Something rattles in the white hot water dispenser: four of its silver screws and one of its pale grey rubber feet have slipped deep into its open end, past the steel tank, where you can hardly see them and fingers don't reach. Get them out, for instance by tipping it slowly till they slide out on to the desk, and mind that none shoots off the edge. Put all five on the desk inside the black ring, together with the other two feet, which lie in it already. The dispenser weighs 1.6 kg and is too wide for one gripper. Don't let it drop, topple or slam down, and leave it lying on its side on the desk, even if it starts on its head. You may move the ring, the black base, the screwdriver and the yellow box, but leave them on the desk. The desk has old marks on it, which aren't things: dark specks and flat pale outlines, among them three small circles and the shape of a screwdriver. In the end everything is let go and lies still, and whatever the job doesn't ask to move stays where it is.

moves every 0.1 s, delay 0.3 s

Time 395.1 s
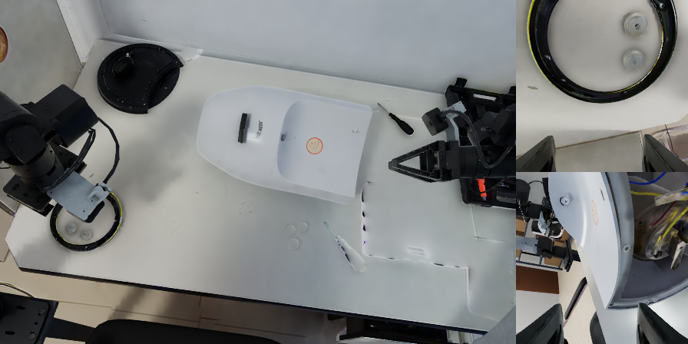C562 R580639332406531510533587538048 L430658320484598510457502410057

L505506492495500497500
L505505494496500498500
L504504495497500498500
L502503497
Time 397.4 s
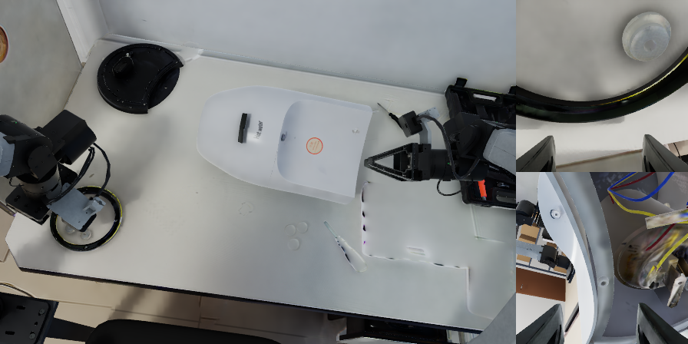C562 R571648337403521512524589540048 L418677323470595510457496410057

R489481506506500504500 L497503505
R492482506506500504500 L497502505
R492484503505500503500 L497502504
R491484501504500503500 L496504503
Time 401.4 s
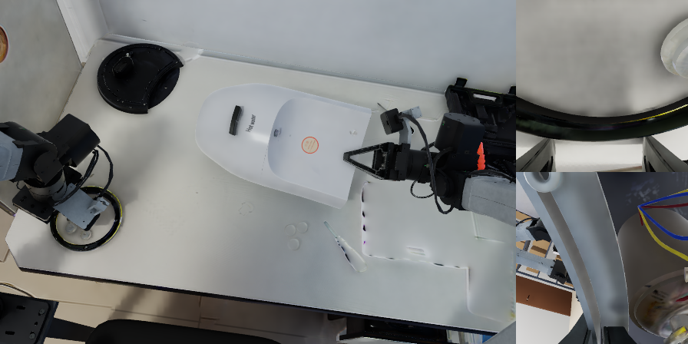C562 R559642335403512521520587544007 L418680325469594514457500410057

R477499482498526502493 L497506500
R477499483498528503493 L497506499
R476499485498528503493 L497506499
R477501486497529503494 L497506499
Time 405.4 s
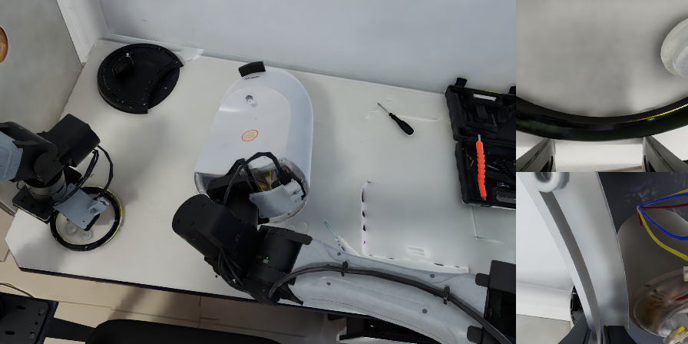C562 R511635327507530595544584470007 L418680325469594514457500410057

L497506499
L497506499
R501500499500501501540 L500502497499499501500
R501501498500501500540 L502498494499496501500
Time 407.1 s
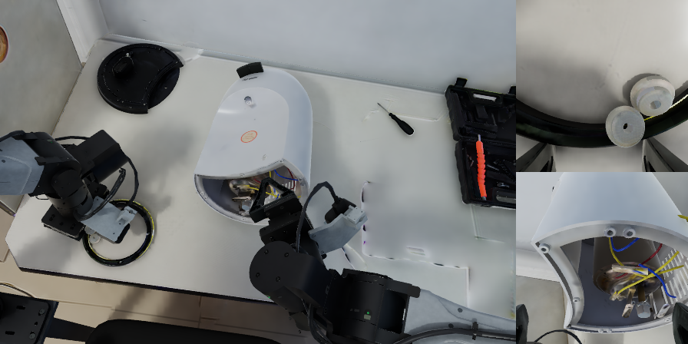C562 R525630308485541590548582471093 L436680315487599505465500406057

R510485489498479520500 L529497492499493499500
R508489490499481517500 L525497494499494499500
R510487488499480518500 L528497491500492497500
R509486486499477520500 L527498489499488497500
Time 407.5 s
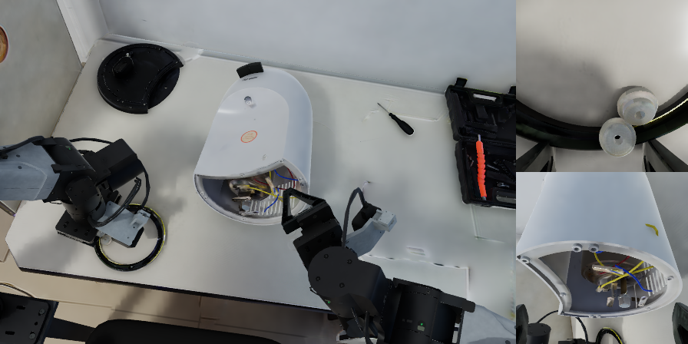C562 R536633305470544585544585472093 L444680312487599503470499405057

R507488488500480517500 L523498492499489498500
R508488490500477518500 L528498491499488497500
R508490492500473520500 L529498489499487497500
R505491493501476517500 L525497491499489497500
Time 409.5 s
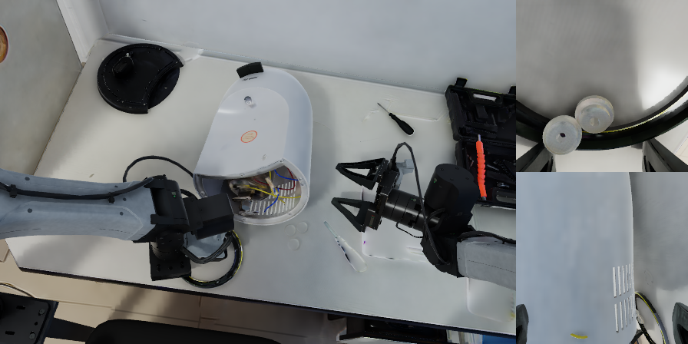C562 R557653328417528548514594469093 L481680296494600499516500401057

R491485523510483513500 L529498497501492500500
R492484520510484511500 L526498498501493500500
R494487521509484511500 L526498498501493500500
R494487521509483511500 L523498498500493500500
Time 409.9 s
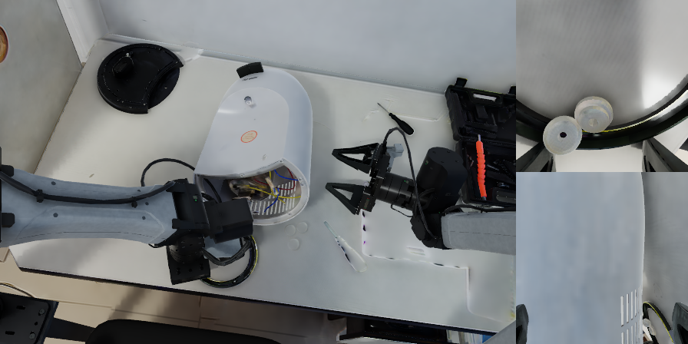C562 R556655339410519540508596472093 L490680295495600499524500403057

R495487517509484510500 L519498499500494500500
R496492518507484510500 L515498499501495500500
R496493518507483510500 L511498499501496501500
R496492515508485509500 L509498500
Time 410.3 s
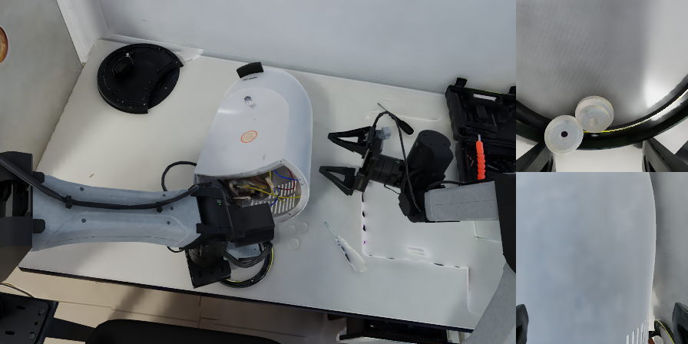C562 R555658350407512534502596473093 L498680294496600498530500405057

R498489503507487506500 L496492499498497498500
R499484490507489504500 L482486498496495495500
R499482489508490503500 L469478496492492491500
R499484491508492502500 L465471497489489487500
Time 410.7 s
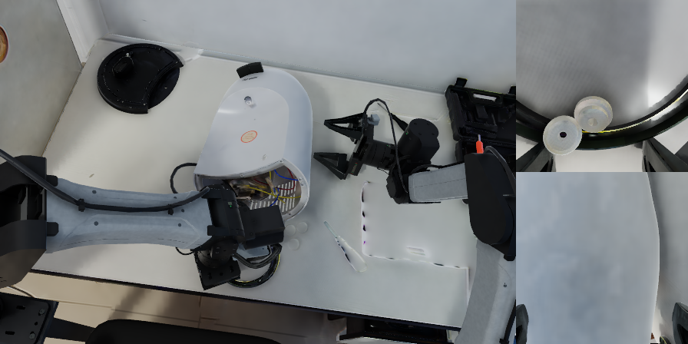C562 R555661358404505528497596473093 L500680293496600498533500406057

R499486492508492502500 L482471501492491485500
R499487492508492501500 L488469501492490482500
R500488493508493501500 L486471498490490482500
R500492494506495501500 L486477497491492486500
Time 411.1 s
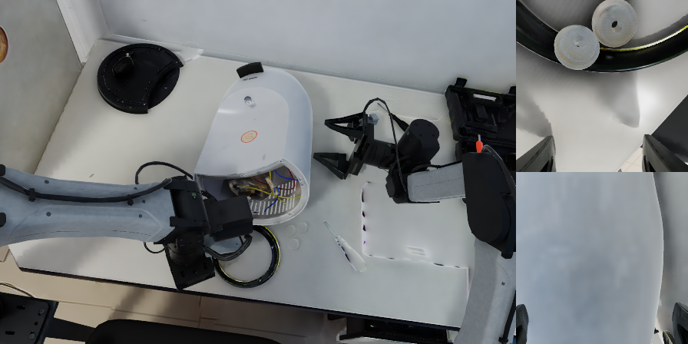C562 R555660357403504525496596473093 L487676292499599489540490409057

R500495495504497500500 L485473500491491484500
R500497498 L483471499490491483500
L485477498491493486500
L488476503491492485500
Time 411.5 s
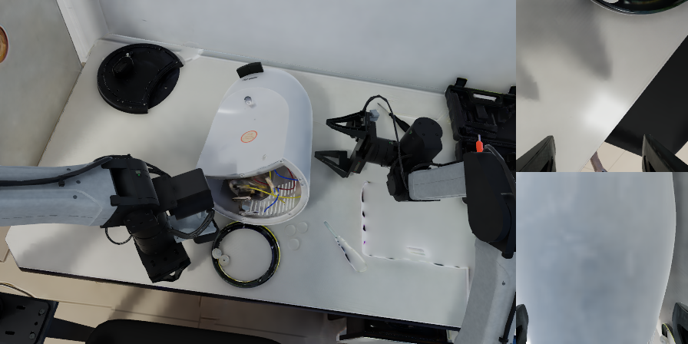C562 R554657356402501520497598479093 L480669292516597479548474416057

L489478504489492483500
L486480509487490482500
L489478515487490479500
L497480520487491478500
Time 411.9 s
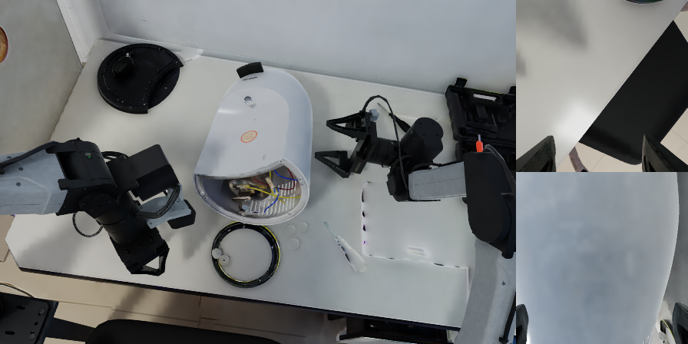C562 R554657355402501519497598479093 L474664292528592472554461425057

R500498501 L501483522487492478500
R500498501 L506487526487492478500
R500497501 L509491530486492478500
R500497500 L513492534487491477500
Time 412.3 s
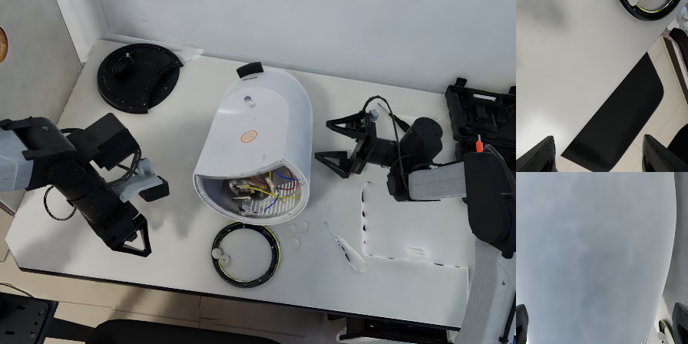C562 R554658355402502519497598479093 L468659300549580465557440444057

R500497500 L515489539489490476500
R500497500 L517485543491490475500
R500497500 L517484546491489475500
R500497500 L518485548491489475500
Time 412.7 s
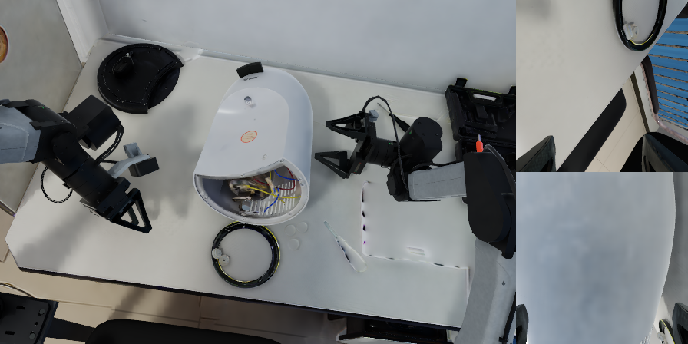C562 R554658355402502519497598478093 L468661308563566459555425463057

R500498500 L518485549490488476500
L515485537494492481500
L515484538494492482500
L516484541494492483500
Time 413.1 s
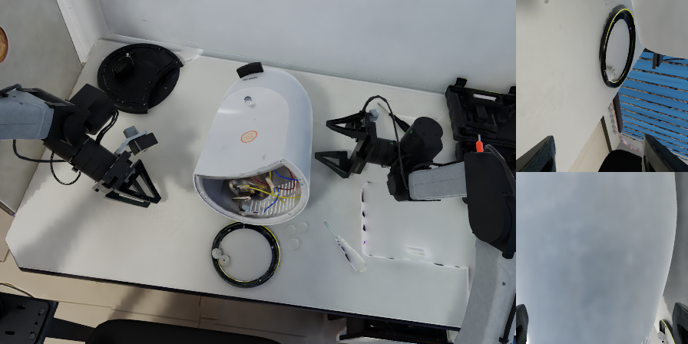C562 R554657355402502519497598479093 L471662320579548461544412481057

L516486543494492484500
L517488546494492485500
L519486548494492485500
L521486552495492485500
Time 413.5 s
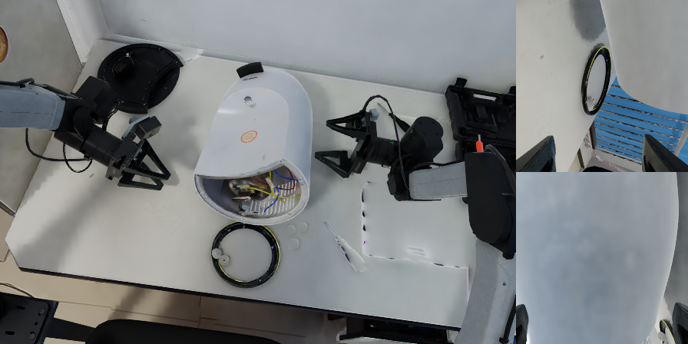C562 R554657355402501519497598479093 L476661332588532466533406496057

L516485541497495488500
L516484542498495488500
L517482545499495488500
L519484548499495488500
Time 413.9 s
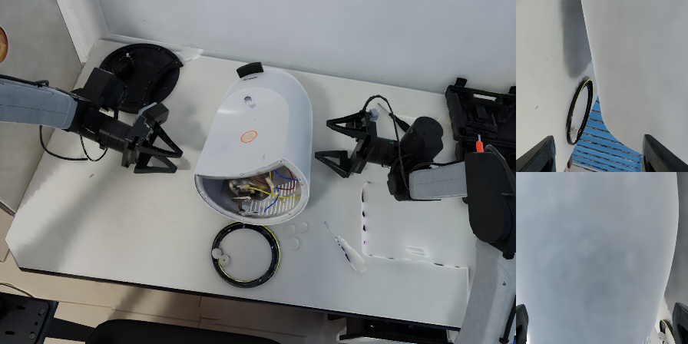C562 R554657355402501519497598479093 L481662342593523471526404507057

L515485540500496489500
L514482535502497490500
L512479530503498491500
L512480528504498491500
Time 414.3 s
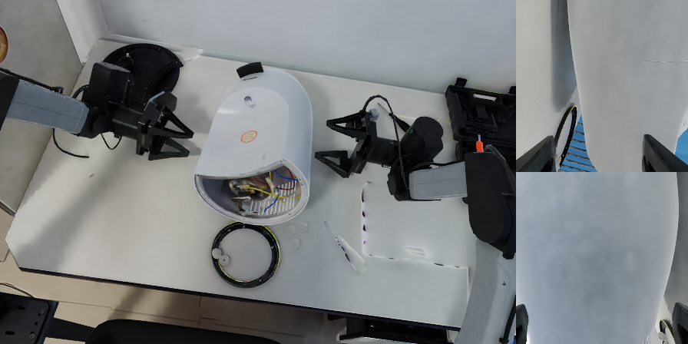C562 R554657355402501519497598479093 L487663355596513477517403518057

L511482524504498492500
L509486519504499494500
L507486517504499495500
L506486516505498495500
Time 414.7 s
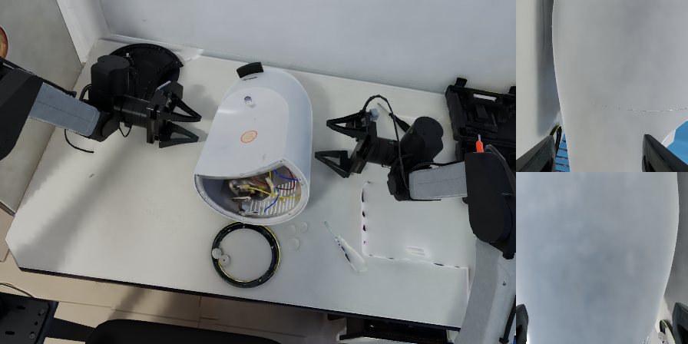C562 R554657355402501519497598479093 L490661362598507480511403522057

L506489515505498495500
L506492514505498496500
L506493514505498496500
L505491512506498496500
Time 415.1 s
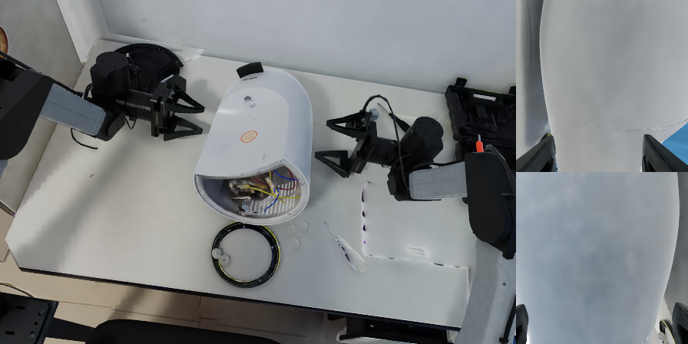C562 R554657355402501519497598479093 L491660365598504481508403524057

L504491510506498497500
L503492507506498497500
L503492507506498497500
L503493507507498497500
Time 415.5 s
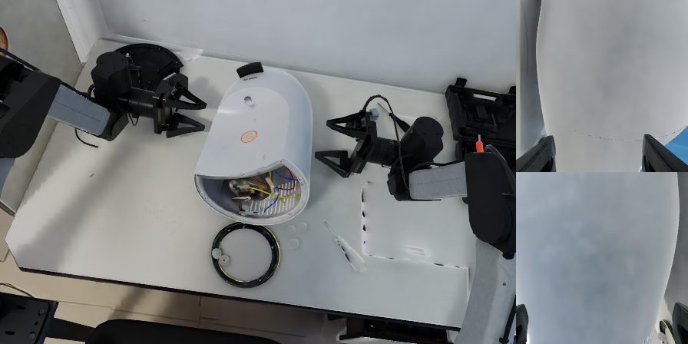C562 R554657355402501519497598479093 L492660368598502481507404526057

L503494507507498498500
L503495505505498498500
L502496503504499499500
L502498502503499499500
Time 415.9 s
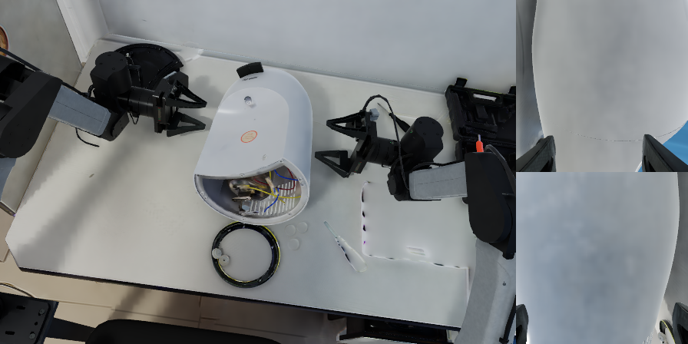C562 R554657355402501519497598479093 L492659368598501481506403525057

L501499501
hold
hold
hold
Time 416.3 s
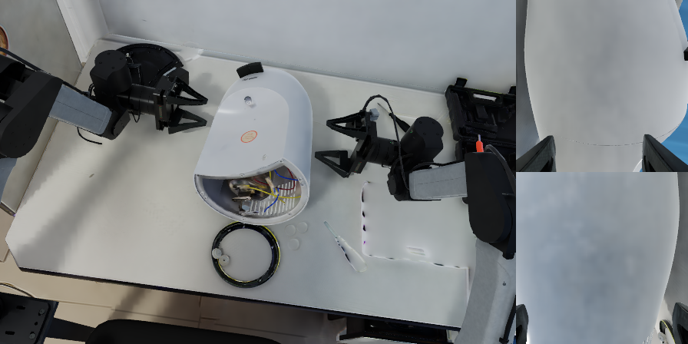C562 R554657355402501519497598479093 L493658369598500483504402521057

R492500502501498500500 L507501499501502500537
R485500504501496500500 L514501498501504500537
R479500506502495500500 L519501497501505500520
R476502506501494500500 L520502495499506501500
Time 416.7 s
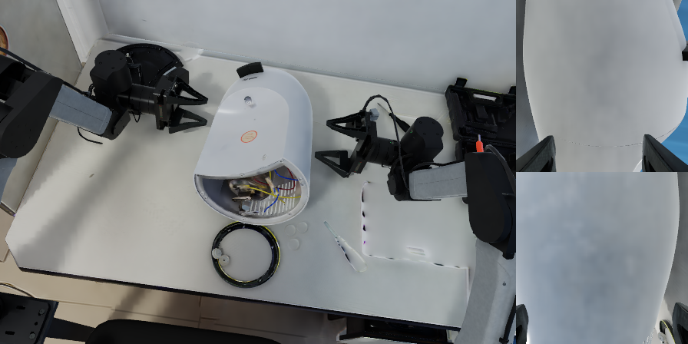C562 R554657355402501519497598479093 L493658369598500483504402520065

R475509503498494500500 L518503495498505501500
R477515501495494499500 L515504495497504502500
R477518498493495499500 L516506491496505502500
R475517496494494499500 L520508486495506502500
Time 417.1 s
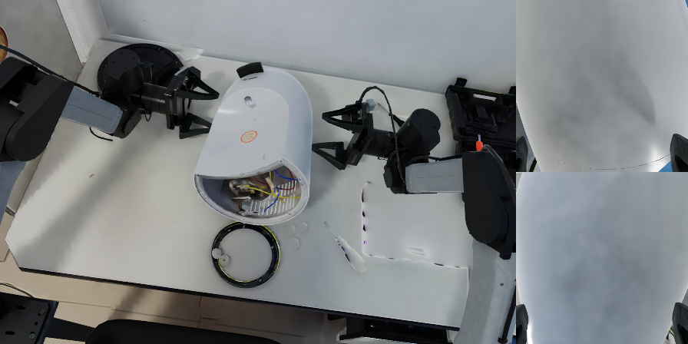C562 R550653357401500516498599485093 L499657368598500478504401517093

R473517494494494499500 L524510481494507503500
R469518492494494499500 L529512475493507503500
R466520490493494499500 L531514472492507504500
R464521488492494499500 L533515469491508504500
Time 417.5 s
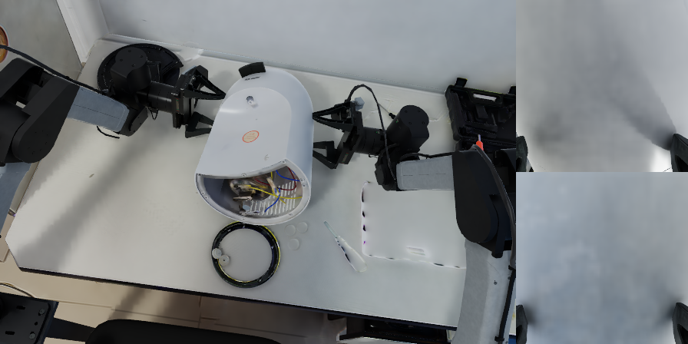C562 R546654358401500512498599484093 L502657368597500475503401515093

R463521483495492498500 L531515464494509504500
R462521478498490498500 L529514458497509503500
R461520475502490498500 L528514456500509502500
R461520472504489498500 L527513452502509502500
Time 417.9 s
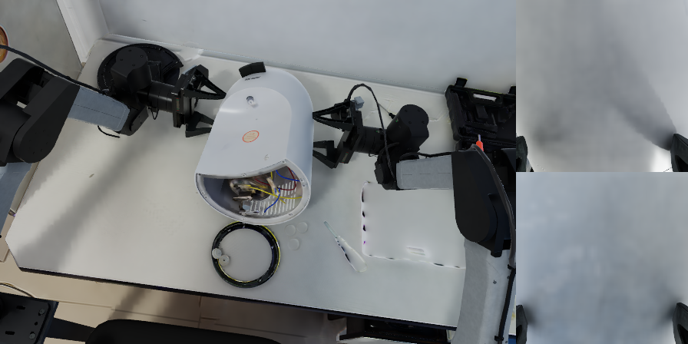C562 R546654358401500512498599484094 L502657369597500475503401514093

R461520469507489498500 L526513450503510502500
R462520467508489498500 L525513448504511501500
R462520466508489498500 L525513448505512501500
R462520466508489498500 L525514449504513502500
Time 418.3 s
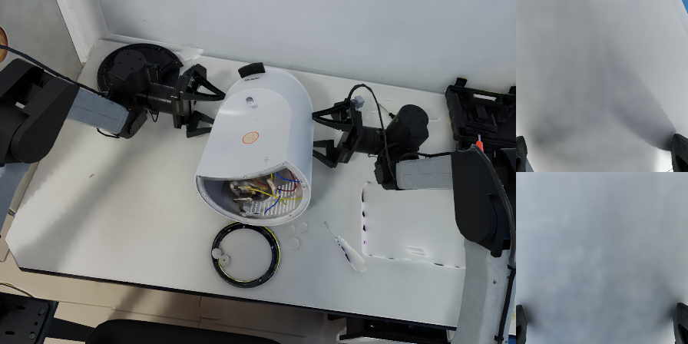C562 R546654357401500511499599489094 L502657368598499479501400508094

R466517473507491498500 L522512456503512502500
R469514479505493498500 L520510463501510502500
R480512488503496498500 L511508474499508503500
R492509496502500499500 L501506484497505503500
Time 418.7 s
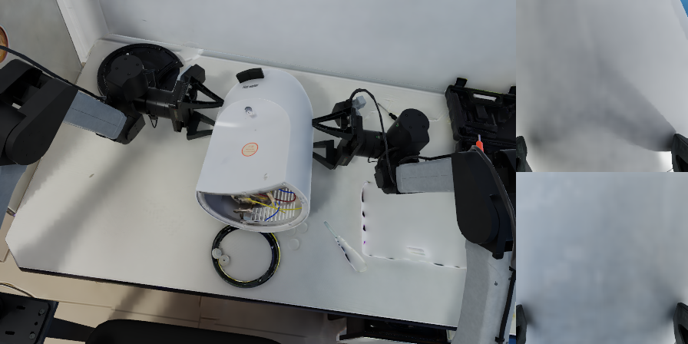C562 R546654354400500510500600503094 L501655364598499479497400493094

R496507498 L498504486495504503500
R499505499499502499500 L495503488493504504500
R496502498500501499500 L497500488494504503500
R494498498 L501496488496504502500
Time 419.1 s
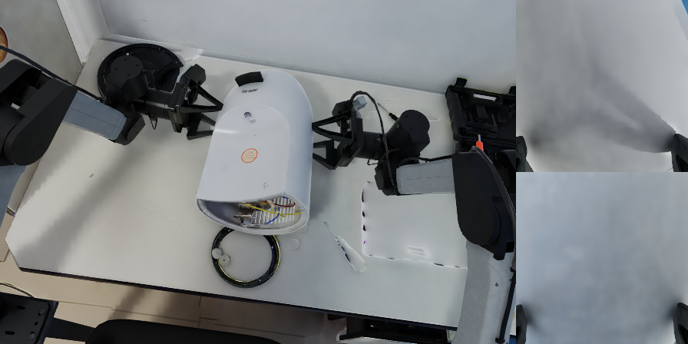C562 R546654353400500509501600507094 L501655363597499478496401488094

R489491498504498500500 L506490488499504501500
R485486498507497501500 L510485486501504500500
R486487497507497501500 L510485487501504500500
R487488497506497500500 L510485487501504500500
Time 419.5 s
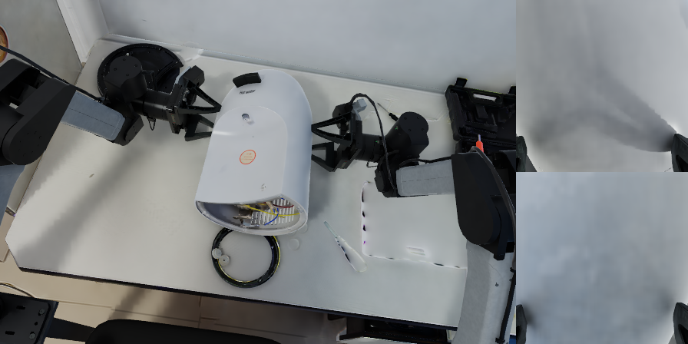C562 R546655353401500511501600506094 L500656363597499477497401489094

R487489497505497500500 L510486487501504500500
R487489497505497500500 L510486487500504500500
R487490497504497500500 L509486487500504500500
R488491497504497500500 L509486487500504500500
